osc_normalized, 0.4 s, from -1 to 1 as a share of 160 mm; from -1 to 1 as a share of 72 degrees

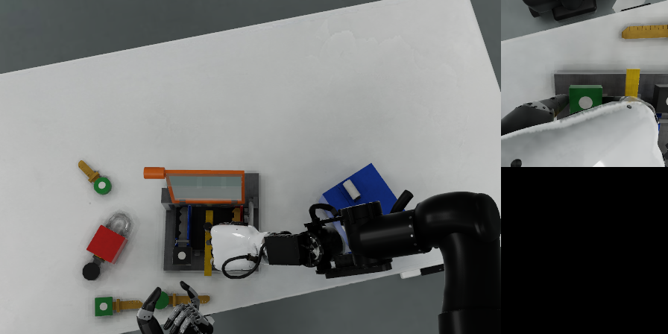R 310 11 60, -7 1 -100, 25 97 -1, 35, tips -18 113 202, -19 173 220, -32 110 174, -53 115 167, -72 125 156. L 268 130 216, 99 -3 15, 3 -93 -37, 34, tips 30 111 190, 33 181 200, 39 126 148, 60 131 142, 81 134 135. Camera 170 16 1276, 25 -6 -97, -24 -97 0

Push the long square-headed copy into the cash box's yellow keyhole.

[-0.082, 0.108, 0.351, 0.154, 0.166, -0.131, 1.00, 0.000, 0.000, 0.000, 0.000, 0.000, 0.000, 0.000, 0.000, 0.000, 0.000, 0.000, 0.000, 0.000, 0.000, 0.000, 0.209, -0.033, 0.028, -0.007, 0.024, -0.008, 0.28, 0.000, 0.000, 0.000, 0.000, 0.000, 0.000, 0.000, 0.000, 0.000, 0.000, 0.000, 0.000, 0.000, 0.000, 0.000]
